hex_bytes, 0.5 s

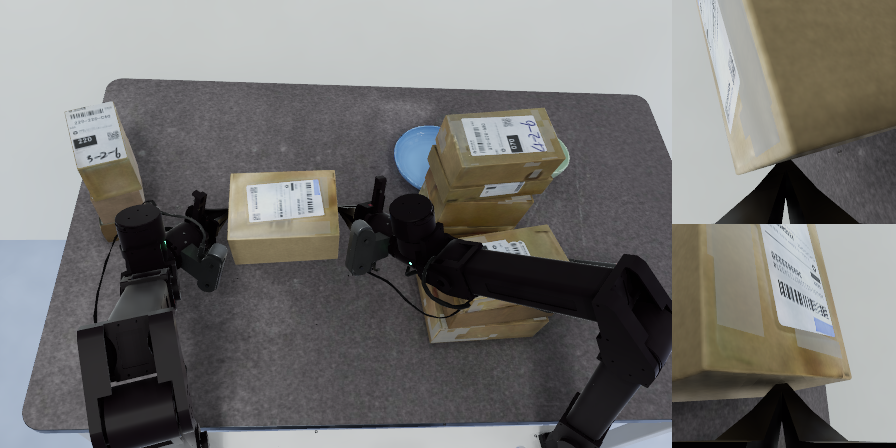R 96 753 519, -63 40 67, 3 -84 54, 0. L -108 768 505, 52 32 79, -18 95 -26, 0. Camera 911, 9 84 54, 99 -11 0

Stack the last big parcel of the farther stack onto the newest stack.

83388A5088827CB805FFFA485DF7307DA7FC7B2FFF
